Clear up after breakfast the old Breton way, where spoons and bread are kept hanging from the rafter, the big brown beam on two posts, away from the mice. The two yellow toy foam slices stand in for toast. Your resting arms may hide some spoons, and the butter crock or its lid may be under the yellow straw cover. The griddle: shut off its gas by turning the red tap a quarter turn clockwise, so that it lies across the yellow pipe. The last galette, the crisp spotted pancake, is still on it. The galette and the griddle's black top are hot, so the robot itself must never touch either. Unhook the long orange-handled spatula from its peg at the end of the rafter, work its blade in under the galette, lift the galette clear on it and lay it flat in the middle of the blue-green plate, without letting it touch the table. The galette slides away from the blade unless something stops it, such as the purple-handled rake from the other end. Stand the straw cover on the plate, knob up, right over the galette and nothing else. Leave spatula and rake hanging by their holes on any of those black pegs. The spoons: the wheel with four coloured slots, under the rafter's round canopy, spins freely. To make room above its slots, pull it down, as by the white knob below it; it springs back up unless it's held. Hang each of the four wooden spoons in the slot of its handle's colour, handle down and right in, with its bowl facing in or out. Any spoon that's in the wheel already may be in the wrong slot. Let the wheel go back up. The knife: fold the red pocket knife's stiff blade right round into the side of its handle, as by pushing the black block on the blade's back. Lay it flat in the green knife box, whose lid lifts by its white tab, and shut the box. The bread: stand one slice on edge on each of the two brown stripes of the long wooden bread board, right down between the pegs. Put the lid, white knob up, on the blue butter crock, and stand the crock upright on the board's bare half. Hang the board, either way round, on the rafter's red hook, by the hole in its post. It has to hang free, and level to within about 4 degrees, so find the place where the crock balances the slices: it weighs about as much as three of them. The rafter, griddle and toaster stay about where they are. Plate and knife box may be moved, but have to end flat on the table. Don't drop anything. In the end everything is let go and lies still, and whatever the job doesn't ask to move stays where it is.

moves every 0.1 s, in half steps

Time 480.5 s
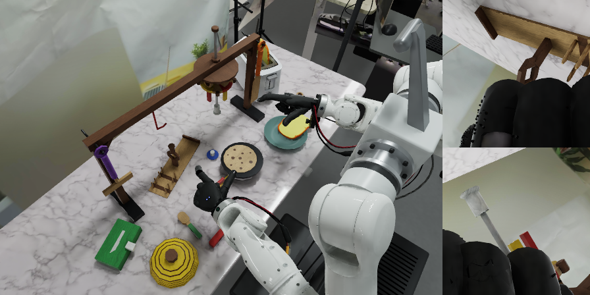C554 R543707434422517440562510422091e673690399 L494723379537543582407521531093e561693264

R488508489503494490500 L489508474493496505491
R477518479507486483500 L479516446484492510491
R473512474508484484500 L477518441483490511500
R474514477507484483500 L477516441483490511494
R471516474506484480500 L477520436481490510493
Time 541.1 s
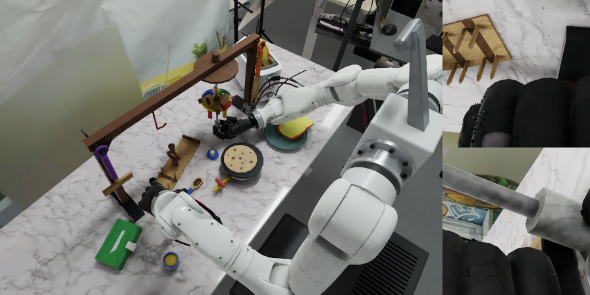C554 R493750461424548544556513582020e606683447 L457725366543578546410532530076e538704294

L526488563522510498500
L525486565523510499493
L525486565523508499493
L525488565522508498500
L527488566522508496500
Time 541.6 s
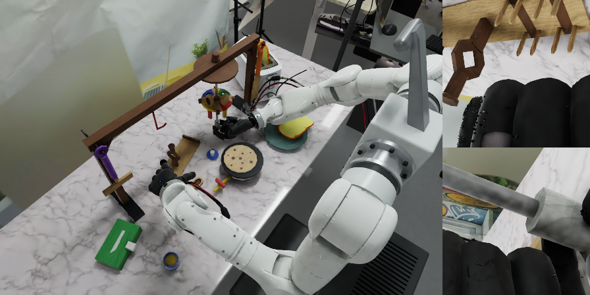C554 R493750461424548544556513582020e606683447 L464722382548566557413526543069e541706300

L526488568524508497500
L524490567522506496500
L524490567522506496492
L526488568524506497492
L527490566522506496500
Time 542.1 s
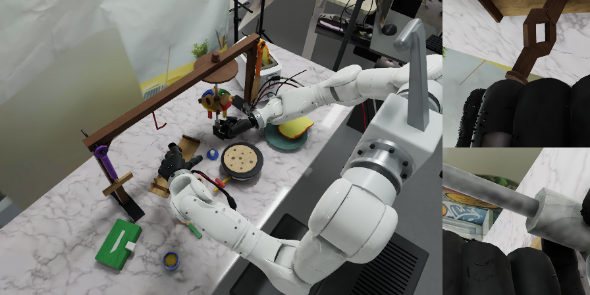C554 R493750461424548544556513582020e606683447 L471719399554551567417519552061e545707307

L526490568522508496500
L525490569524508497500
L526490568524506497500
L526492568522506496492
L526490568522506496492
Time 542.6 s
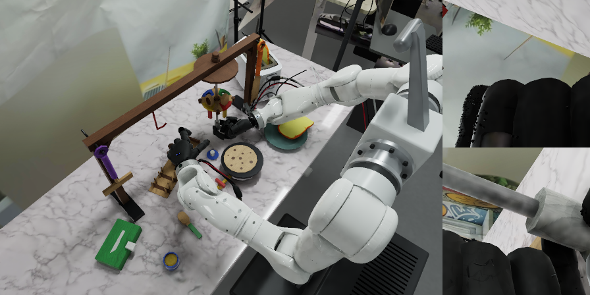C554 R493750461424548544556513582020e606683447 L477716416559535573420510560055e547707315

L524490562520506497500
L515494540513504498500
L510496532512504499500
L510494532512504499500
L514494534511504497500
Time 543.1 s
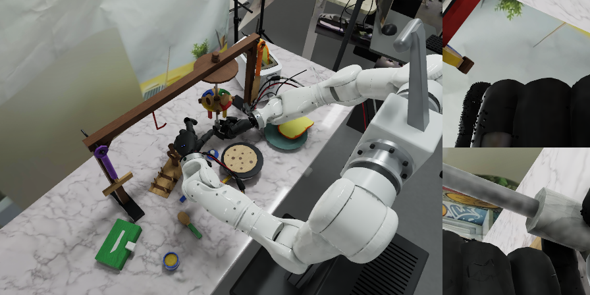C554 R493750461424548544556513582020e606683447 L481715426562524574423504563053e547706321

L510494528510502498500
L507496522507502499500
L507498517504502500500
L505496516504502500500
L505496516504502500500
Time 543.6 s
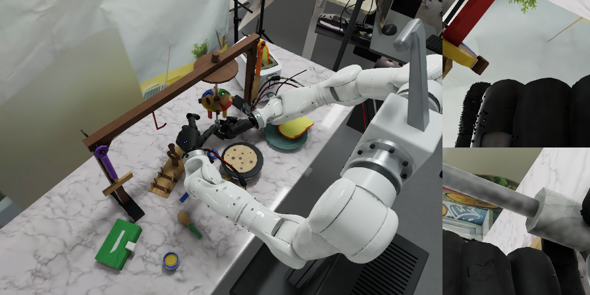C554 R493750461424548544556513582020e606683447 L483714431564519575424502564053e547706323

L503496515506500501500
L504496513504500500500
L504500509
L500498504
hold
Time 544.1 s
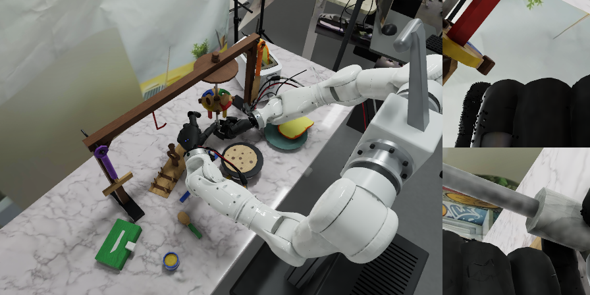C554 R493750461424548544556513582020e606683447 L484714433564517575424500565053e547705325

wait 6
L512488515514504491500
L525476531526506484500
L514472543529502479495
L492470545528500476495
L476474546523498478500
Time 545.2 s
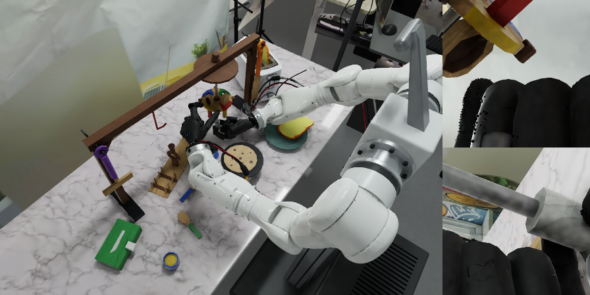C554 R493750461424548544556513582020e606683447 L485707442566491575425498566049e545703332

L471482543514496482500
L478488534508496489500
L497496528504498493500
L511502522
L517504520e496498500
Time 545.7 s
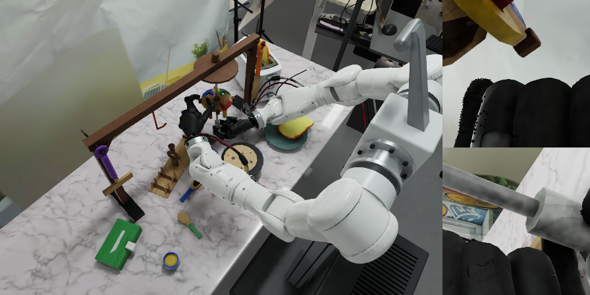C554 R493750461424548544556513582020e606683447 L483706449563482576423500564049e542699339

L513502518e492500498
L511504513
L509504509500500500493
L508504511500500500493
L511504513
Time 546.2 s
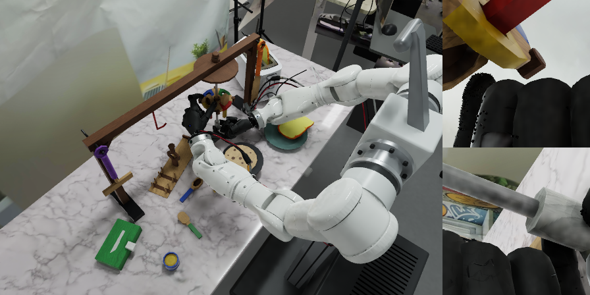C554 R493750461424548544556513582020e606683447 L485707452563483576423500564041e541699339

L510502512
L508502506500500500460
L504498502500500500460
L502500501500500500476e492500494
L502500501500502500476e492500494
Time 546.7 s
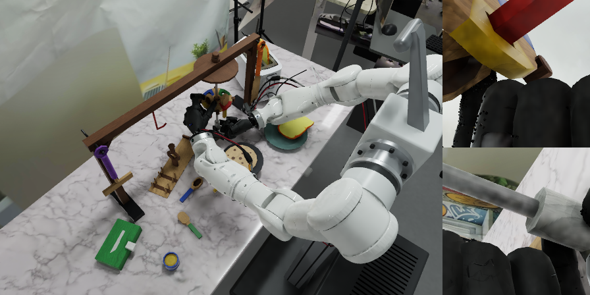C554 R493750461424548544556513582020e606683447 L486707453563483576423500564028e541699339

L503502499500502500476
hold
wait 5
L500484500
L500466500
L500446500
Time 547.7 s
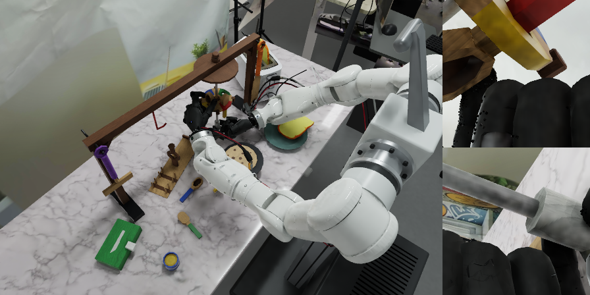C554 R493750461424548544556513582020e606683447 L487703453564483575424500565028e541699339

L500438500
L498434499
L498434499
L498446499e494504490
L500460500e489504487
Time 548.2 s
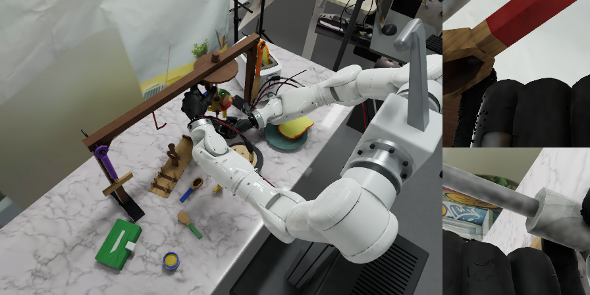C554 R493750461424548544556513582020e606683447 L487688453563482575424500565028e543700337

L488482476
L476490451
L493504435500496500490
L521506434500494500490
L538510436
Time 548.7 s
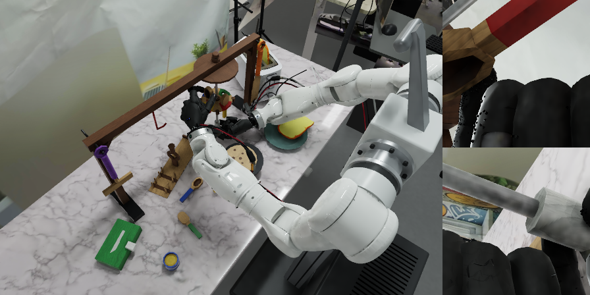C554 R493750461424548544556513582020e606683447 L488687441563482576423500564028e548704329

L546512450498496499490
L559516465498494499490
L562516507499494497490
L554516539
L542512545501498498490
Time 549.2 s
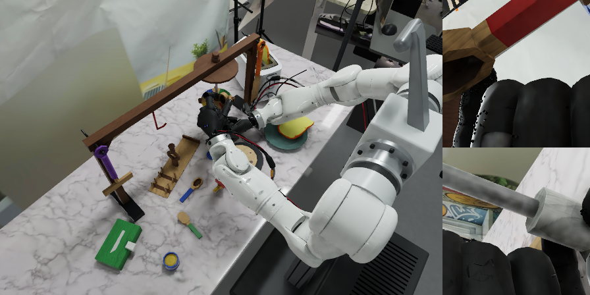C554 R493750461424548544556513582020e606683447 L500691440559482579420501560028e559706325

L505514530
L474514520e459498506
L451506508e445498501
L447504502
L446500504
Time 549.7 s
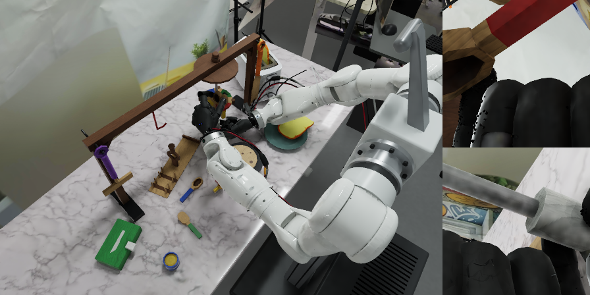C554 R493750461424548544556513582020e606683447 L493693444559481579420502560028e552705327

L444500507
L450498514
L456498520
L467498519
L472500515
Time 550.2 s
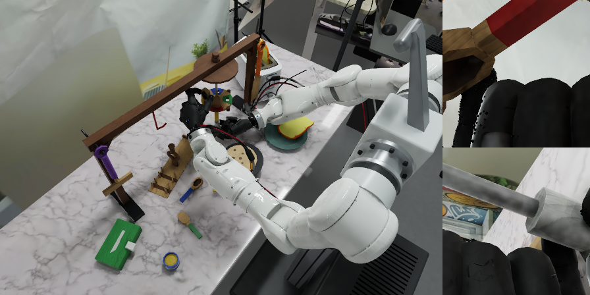C554 R493750461424548544556513582020e606683447 L483693448559481579420502560028e543703332

L477500513
L477498513
L485488499
L490480484
L489486478
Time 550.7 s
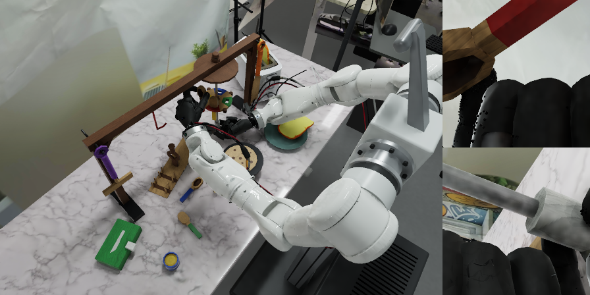C554 R493750461424548544556513582020e606683447 L480691448559481579420501560028e540702333

L487496482
L487500486
L488500489
L487500486
L487500486
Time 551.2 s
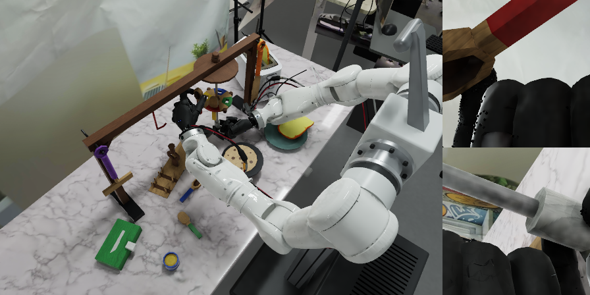C554 R493750461424548544556513582020e606683447 L478691444559481579420502560028e540702331

L490500493
L496500498
hold
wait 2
L519504481485496508490
L537508463469494516490
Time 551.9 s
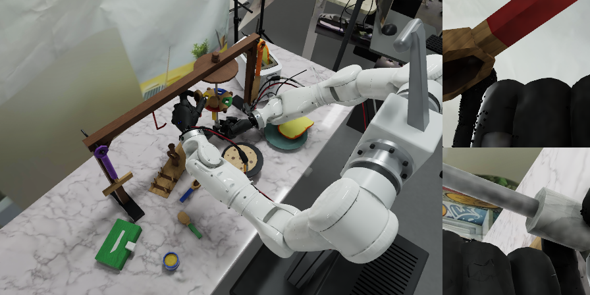C554 R493750461424548544556513582020e606683447 L479692442558490581419504558028e542703328

L553506455467494519490
L554502456467494519490
L555504454468494517490
L554504454470494518490
L551514450468494517490
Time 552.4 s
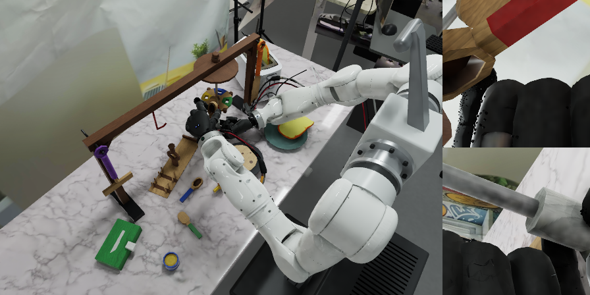C554 R493750461424548544556513582020e606683447 L491695430551524583414507551028e550707314

L549518449468496517490
L530510468483498511490
L527514469486498509490
L529530454478496511490
L527526462482498509490
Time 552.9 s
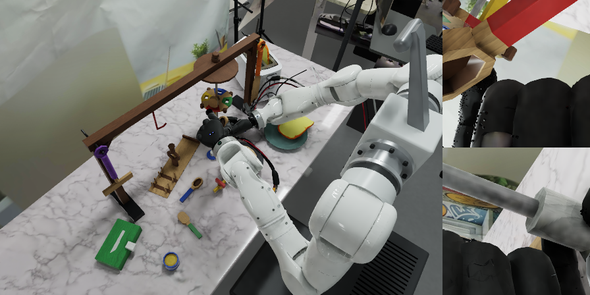C554 R493750461424548544556513582020e606683447 L499700420545544577412507547028e554708303

L524526463485498508490
L523536451481496510490
L524538454482496509490
L521538455485498508490
L520544449483498507490
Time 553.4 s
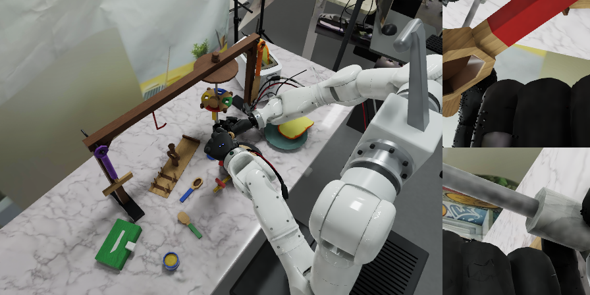C554 R493750461424548544556513582020e606683447 L504709408539559571410507543028e558706292

L520548445482496509490e532486451
L515528467490498506490e526492473
L515530467491498504490
L511540456487498507490
L517552446483498507490
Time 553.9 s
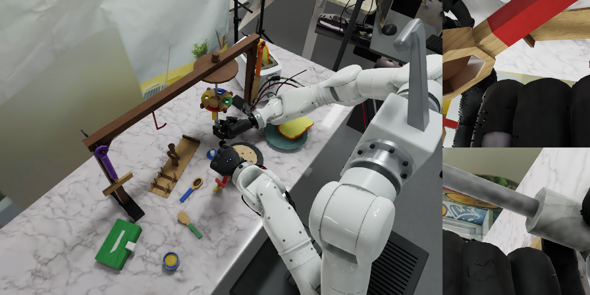C554 R493750461424548544556513582020e606683447 L507719397533569564409506540028e564703282

L512532464488498505490
L510534464488498505490
L507542456485496508490
L511550449482496509490
L507550452481496510490
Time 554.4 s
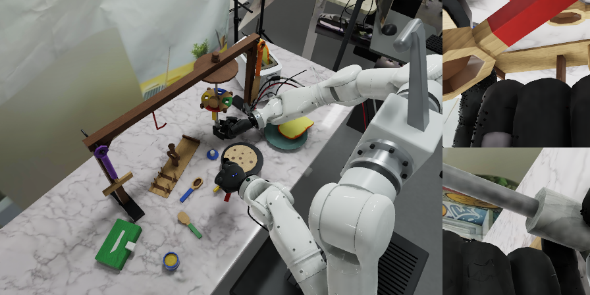C554 R493750461424548544556513582020e606683447 L509729386526579555407505537028e567698274

L503554452478496511490
L502546462483498507490
L490546468479496509490
L476552465472494515490
L486536479482498509490
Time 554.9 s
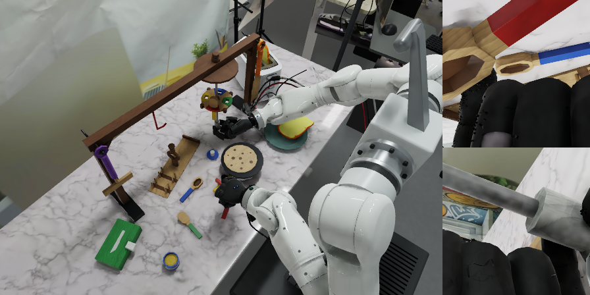C554 R493750461424548544556513582020e606683447 L506741377516591539406502533028e567697271

L475532487482496509490
L456540484472494515490e485520533
L469528491481496510490
L479528498486498506490
L476536494484498510490
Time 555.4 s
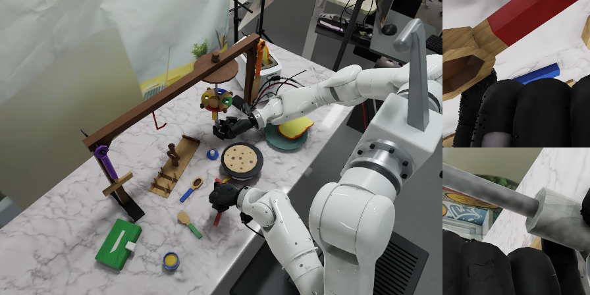C554 R493750461424548544556513582020e606683447 L499749374506597523404499529028e564700276

L478532495486498509490
L489530499494498503490
L495528502
L499528502
L500522500
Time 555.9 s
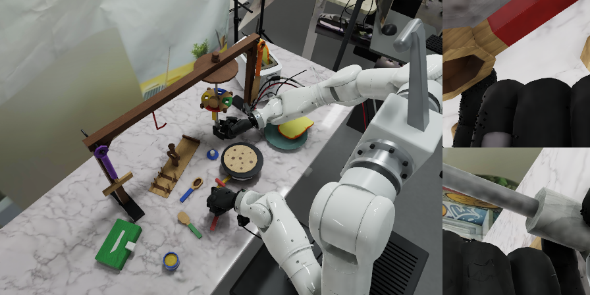C554 R493750461424548544556513582020e606683447 L497756373503598519404498529028e563701278

L499518502
L499510502
L499510502
L499512502
L502514501
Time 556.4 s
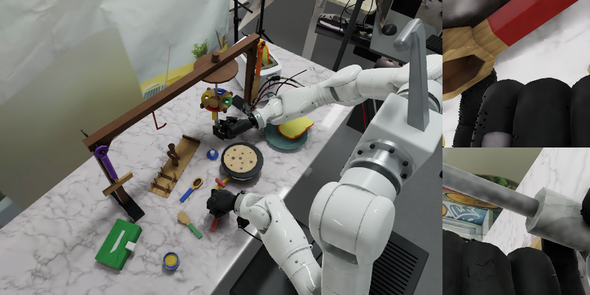C554 R493750461424548544556513582020e606683447 L496759373503598519404498529028e563701279

L501508503
L502508501
L503508499
L503506499496500498520
L503504499496500498520
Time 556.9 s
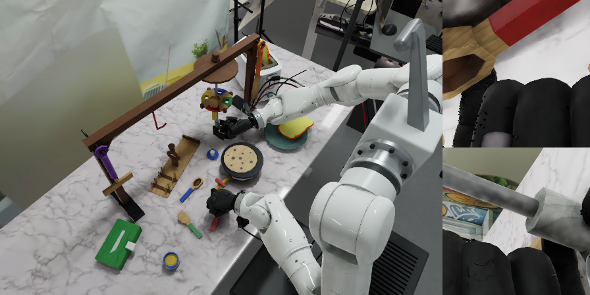C554 R493750461424548544556513582020e606683447 L496759373503598519404497528032e563702279

L503504499498500499515
L504504500
L504504500
L504504500
L504504500
L504504500
L504504500
L504504500
L506468501501500498500
L505432503504500497500
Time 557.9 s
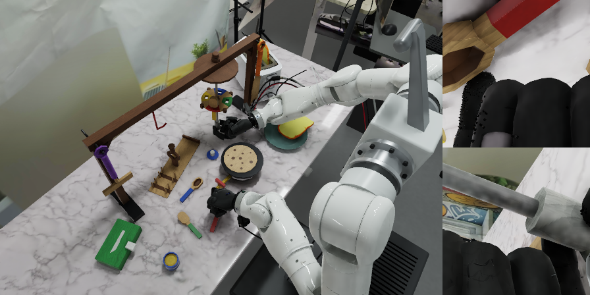C554 R493750461424548544556513582020e606683447 L497756373505598518404499528039e563701279

L503422511519500499500
L506438514530500495500
L511454513534498491500
L509456514536498492500
L510458516536498492500
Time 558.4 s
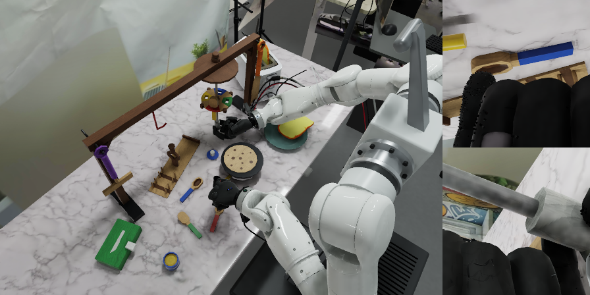C554 R493750461424548544556513582020e606683447 L500742378512589545404498528039e567698274

L509460518534498491500
L506460528534498491500
L504460536536498492500e530502516
L500458547536498492500e525510529
L496462555535498489500
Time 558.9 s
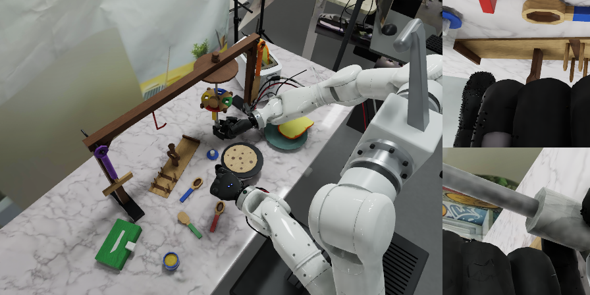C554 R493750461424548544556513582020e606683447 L503732388519568571404499527039e573699277

L491462561531498492505
L489464564528498494505
L493472553522500496500
L492476554521500495500
L488474562522498493500
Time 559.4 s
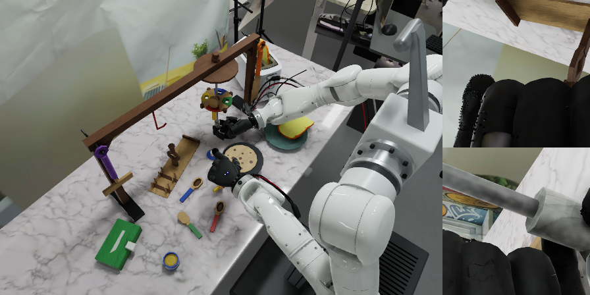C554 R493750461424548544556513582020e606683447 L501725402522549584403500526043e573703287

L488470570523498494500
L488470570522500496500
L489472569522500496500
L486474565521500495500
L492482545513500496500
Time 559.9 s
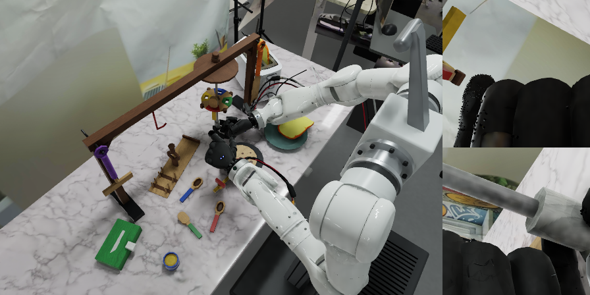C554 R493750461424548544556513582020e606683447 L499719419524531592403500525043e571706301

L492484537513498498500
L492484537513498498500
L493486535510500498500
L494488529507500499500
L495490522507500499500
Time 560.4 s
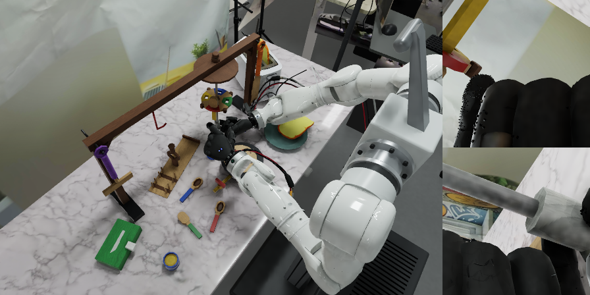C554 R493750461424548544556513582020e606683447 L498716427524522594403500525043e569707308

L495490518507500499500
L494492515
L494492515504500500500
L494490515505500498500
L495492513
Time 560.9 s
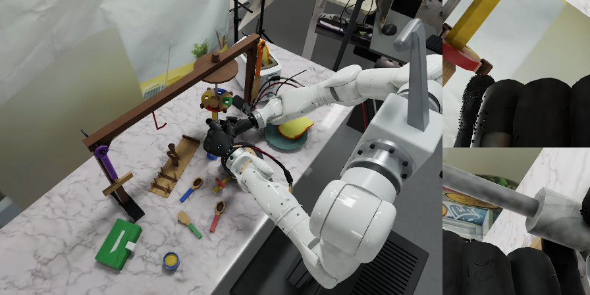C554 R493750461424548544556513582020e606683447 L497715431525518595403500525043e568707312

L495492509
L495496504
hold
hold
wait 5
L500474522515500497500
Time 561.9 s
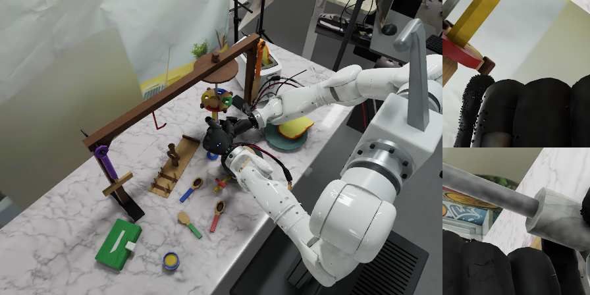C554 R493750461424548544556513582020e606683447 L497713432525516596403500525043e567707314

L501450546531500492500
L482456547537502490500
L462476534534502491500
L453496530529500492500
L462502530522500493500
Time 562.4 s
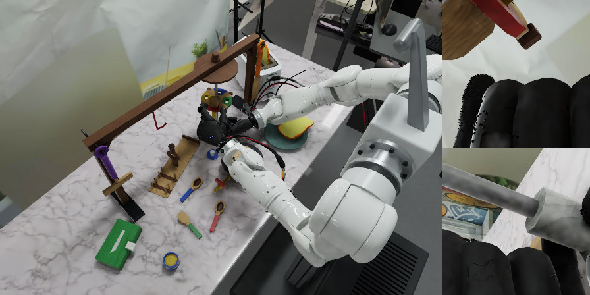C554 R493750461424548544556513582020e606683447 L491705442526486595404500526043e563706325

L478506520511500497500e462498516
L494506520e471498508
L507508526
L509504525
L507502522
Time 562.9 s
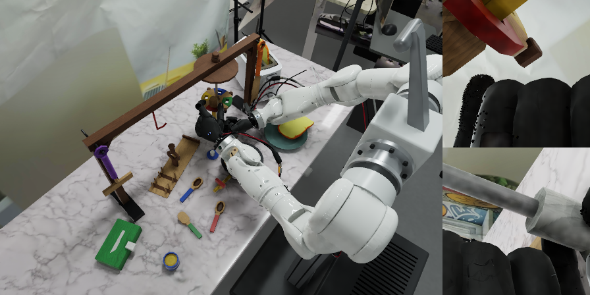C554 R493750461424548544556513582020e606683447 L490706447526482595403500526043e557705329

L505504516
L504504513500500500495e483498502
L504504513500500500495e481500501
L504504513
L505504512
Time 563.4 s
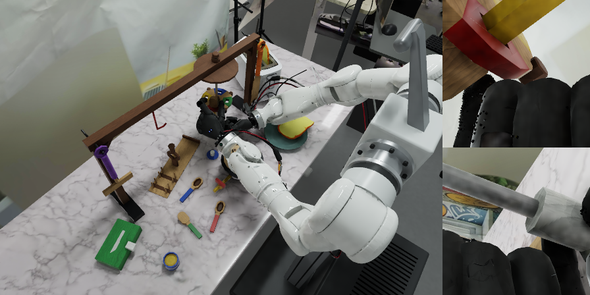C554 R493750461424548544556513582020e606683447 L490707451526483595403500526042e555705331

L503502506500500500460
L503502504500500500460
L502502501500500500476
L502502501500500500476
L502502501500500500476
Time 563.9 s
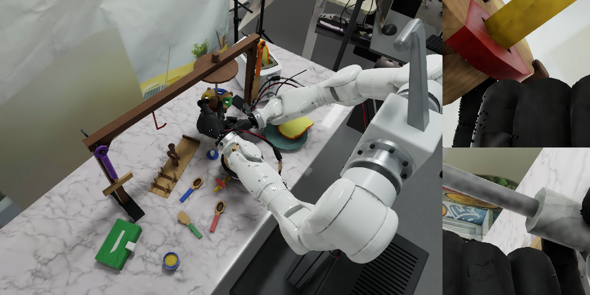C554 R493750461424548544556513582020e606683447 L490707451525482595403500526028e555704331

hold
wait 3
L502484501
L502466501
L501444498
L501434498
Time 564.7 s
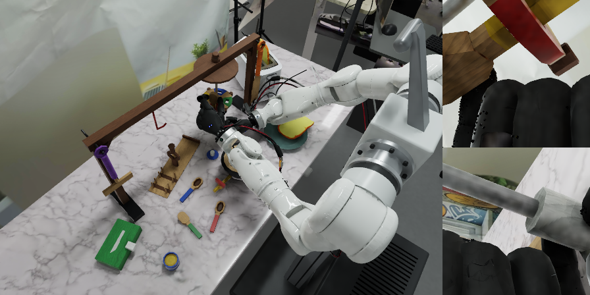C554 R493750461424548544556513582020e606683447 L491701452526483595403500526028e556705331

L501432498
L501432498e490502493
L499446497e487502491
L499458497
L487476473
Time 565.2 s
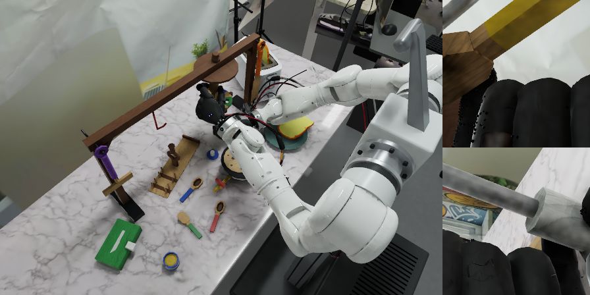C554 R493750461424548544556513582020e606683447 L491688451526483595404500526028e554705329

L475488449
L448502453501500498490
L433506469
L431504480
L442506512500502500490
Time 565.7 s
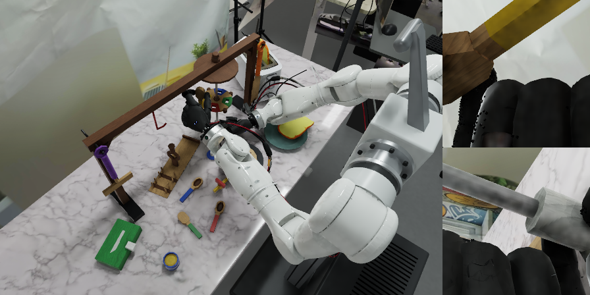C554 R493750461424548544556513582020e606683447 L479689444527482595404501527028e549705327

L449510541
L465504533
L480506542
L486510558
L491508556500502500490
